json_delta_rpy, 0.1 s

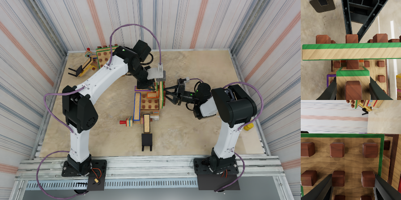R 336 -81 129, 26 97 -1, 3 -1 -100, 45. L 340 -20 182, 1 -50 -87, -100 2 -2, 31. Camera -113 -6 845, 49 0 -87, -2 -100 -1

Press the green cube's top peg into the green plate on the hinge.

{"right": {"grip": 0.00}, "left": {"grip": 0.00}}
